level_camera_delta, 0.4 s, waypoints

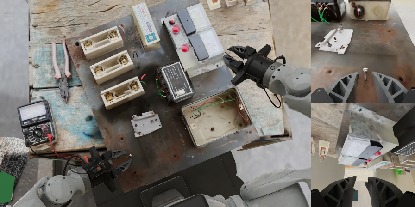R 212 1029 341, -60 57 57, -71 -4 -71, 20. L -95 1185 41, 72 57 40, 48 0 -88, 20. Camera 1218, 0 98 18, 100 0 0

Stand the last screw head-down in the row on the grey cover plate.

R500500500500500500501 L499500500500500500485
